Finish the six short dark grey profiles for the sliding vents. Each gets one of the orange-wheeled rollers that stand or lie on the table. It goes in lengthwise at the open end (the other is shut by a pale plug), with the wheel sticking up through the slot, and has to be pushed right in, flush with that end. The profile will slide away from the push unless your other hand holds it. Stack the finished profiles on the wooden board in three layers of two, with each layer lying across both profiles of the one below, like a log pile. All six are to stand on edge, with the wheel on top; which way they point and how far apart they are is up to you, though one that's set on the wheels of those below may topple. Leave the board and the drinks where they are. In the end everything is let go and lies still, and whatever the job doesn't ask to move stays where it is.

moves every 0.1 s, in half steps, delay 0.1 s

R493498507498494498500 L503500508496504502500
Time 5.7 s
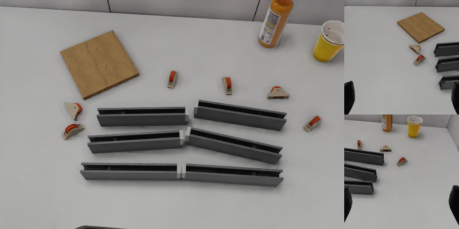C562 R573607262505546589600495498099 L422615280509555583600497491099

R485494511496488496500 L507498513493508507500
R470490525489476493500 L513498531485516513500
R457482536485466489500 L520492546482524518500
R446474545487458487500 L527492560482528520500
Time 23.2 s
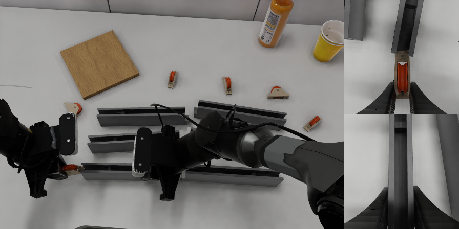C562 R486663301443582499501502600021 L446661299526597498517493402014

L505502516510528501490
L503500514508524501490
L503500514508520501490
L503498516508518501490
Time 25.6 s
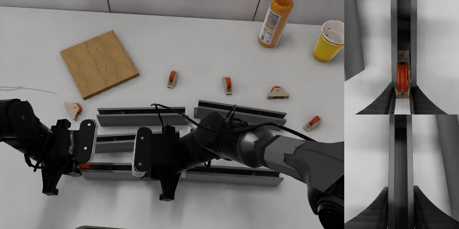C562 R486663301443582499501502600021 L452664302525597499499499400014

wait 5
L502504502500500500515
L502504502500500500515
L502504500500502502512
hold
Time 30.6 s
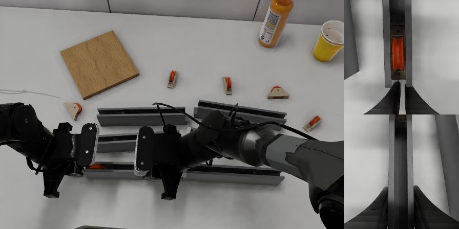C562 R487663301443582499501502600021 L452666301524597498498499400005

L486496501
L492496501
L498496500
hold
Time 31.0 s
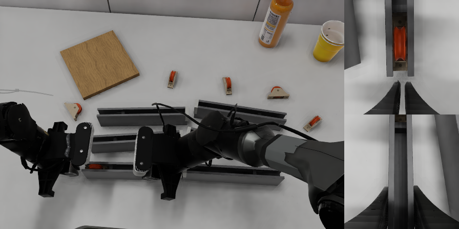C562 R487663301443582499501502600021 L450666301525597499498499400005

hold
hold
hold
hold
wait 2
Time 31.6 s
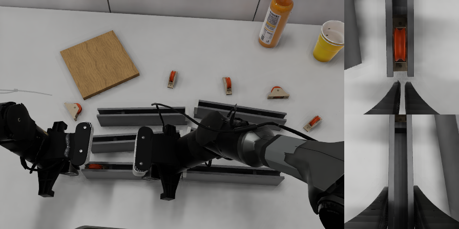C562 R486663301443582499501502600021 L450666301525597500498500400005

hold
R500500500500500500518 L500500500498500500540
R500500500500500500518 L500500500498500500540
R500498500500500500515 L500500500498500500529
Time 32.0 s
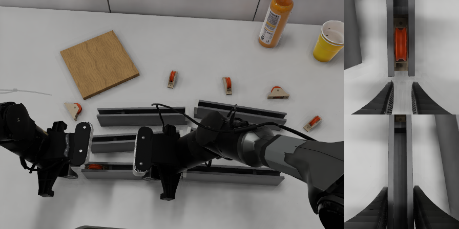C562 R487664301443582499501502600030 L450665301525597500498500400028

R500492504 L500500500498500500509
R499490506
R499490506
R500490504
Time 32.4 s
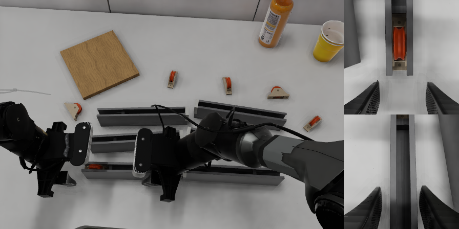C562 R487665300444583498502503600037 L450665301525597499498499400047

R500490504
R514476505 L512502501500500498500
R529462505 L524502500500500496500
R545440504 L540502500501500490500
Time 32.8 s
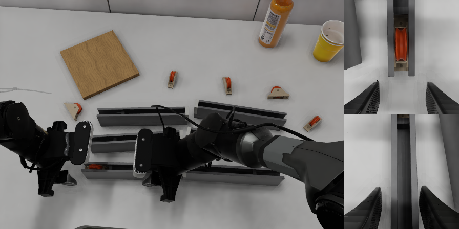C562 R487664300444583498502503600037 L450665301525597499498499400047

R553422503 L554500501501500486500
R555418503 L559500505503500486500
R540412500 L565500506503498484500
R528406499 L571500508505498484500
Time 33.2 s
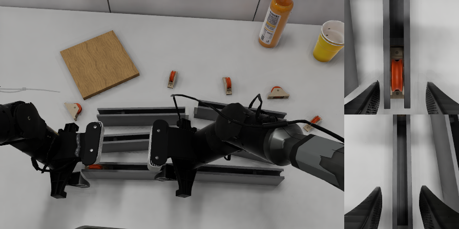C562 R494654300444583499502503600037 L458666300532595497499497400047

R516410501 L565500506505498484500
R516404505 L567500508505498484500
R523400506 L571500508503498484500
R523418506 L559500507503500486500
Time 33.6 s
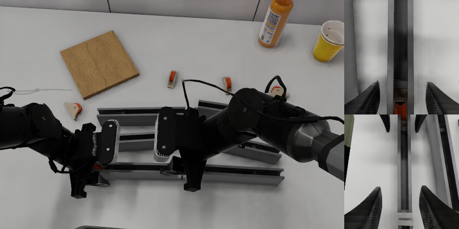C562 R497642300444583498501504600037 L469666301540592498500498400047

R547440506504498500500 L545500506503500490500
R569460504 L533500505503500492500
R581468505 L527500506503498494500
R588478500 L516500505
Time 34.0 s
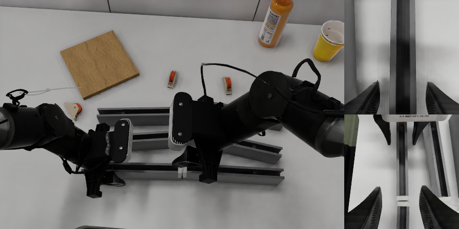C562 R504634301444583498502504600037 L476666301546589498500498400047

R592484496 L510500503
R596488495 L504500504
R568488496 L502502504
R556506495 L502502504
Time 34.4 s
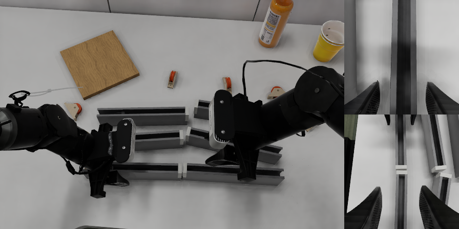C562 R518634301444583498503504600037 L477666301547588498500498400047

R548520496504498502500 L502500504
R540520496 L502500504
R522522502506500503500 L502500504
R509524505506500503500
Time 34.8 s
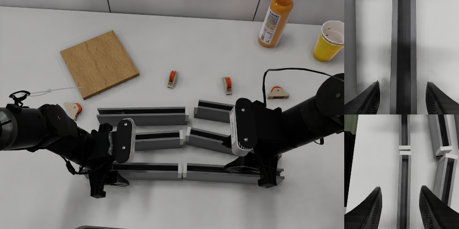C562 R525638299444583497501505600037 L477666301547588498500498400047

R505528508506500503500 L502500504
R505526508
R505520508
R503510508
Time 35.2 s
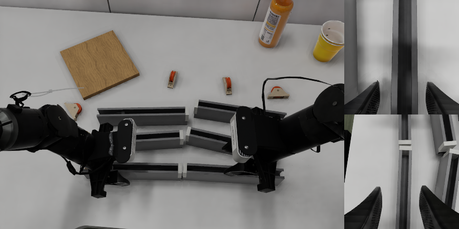C562 R525643299443582498501504600037 L477666302547588499500499400047

R503508508
R505510506
R505512506
R505514506
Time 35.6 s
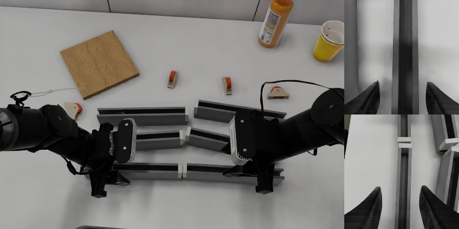C562 R525645299443582498501503600037 L477666302547588499500499400047

R505508506
R505502506
R505496506
R505496506
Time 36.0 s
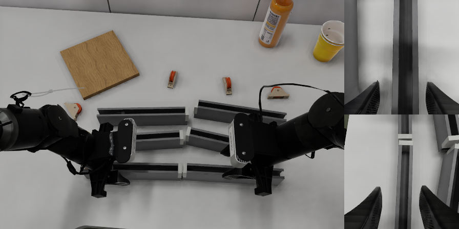C562 R525647299443582498501503600037 L477666302547588499500499400047

R505494506
R505494506
R505494506
R505494506
R505494506
R503496506
R500496504
R500496502
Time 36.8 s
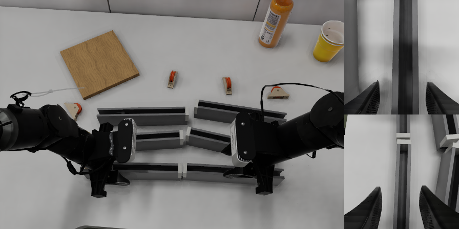C562 R526647299443582499501503600037 L477666302547588499500499400047

R500496502
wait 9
L500500500500500500460
L500500500500500500460
L500500500500500500468
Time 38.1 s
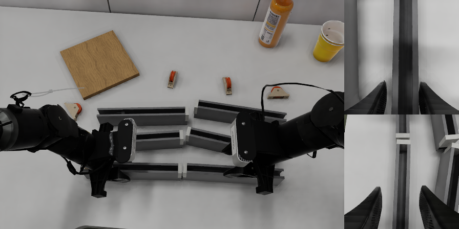C562 R526647300443582499501502600037 L477666302547588499500499400027

L500500500500500500480
L500500500500500500480
L500500500500500500480
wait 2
L500486500
L500470500
